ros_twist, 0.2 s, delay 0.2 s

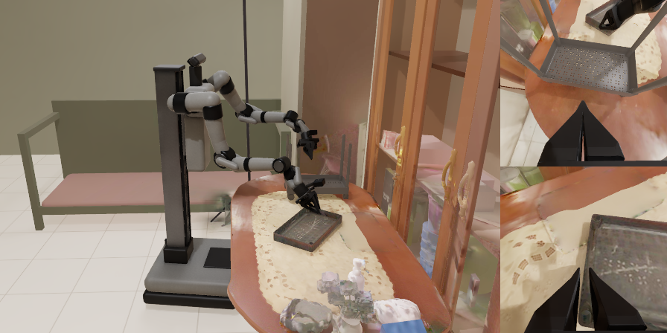R 613 -353 31, 67 -22 -71, -32 -95 -1, 14. L 590 30 134, 21 -71 -67, -96 -29 0, 0. Base. Camera 503 -2061 842, -10 93 -34, 99 10 0

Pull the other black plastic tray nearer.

right_twist: {linear: {x: 0.002, y: -0.002, z: 0.007}, angular: {x: -0.01, y: -0.02, z: 0.01}}
right_gripper: {position: 0.040}
left_twist: {linear: {x: 0.000, y: 0.000, z: 0.000}, angular: {x: 0.00, y: 0.00, z: 0.00}}
left_gripper: {position: 0.000}
cmd_vel: {linear: {x: 0.000, y: 0.000}, angular: {z: 0.00}}
